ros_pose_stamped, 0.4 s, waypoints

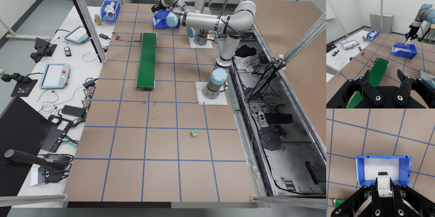R 384 -710 230, 0 1 -100, -97 -23 0, 37. L 485 -126 431, 34 -64 -68, -88 -47 0, 89. Camera 459 1145 1037, -3 -50 -86, -100 -1 4
right_pose: {position: {x: 0.3844, y: -0.7103, z: 0.2304}, orientation: {x: -0.784, y: 0.621, z: 0.004, w: 0.003}}
right_gripper: {position: 0.0371}
left_pose: {position: {x: 0.4847, y: -0.1259, z: 0.4307}, orientation: {x: 0.785, y: -0.474, z: 0.342, w: 0.204}}
left_gripper: {position: 0.0889}

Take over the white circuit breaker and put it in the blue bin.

right_pose: {position: {x: 0.3853, y: -0.7135, z: 0.1322}, orientation: {x: -0.784, y: 0.621, z: -0.002, w: 0.002}}
right_gripper: {position: 0.0000}
left_pose: {position: {x: 0.4844, y: -0.1259, z: 0.4307}, orientation: {x: 0.785, y: -0.473, z: 0.342, w: 0.205}}
left_gripper: {position: 0.0887}
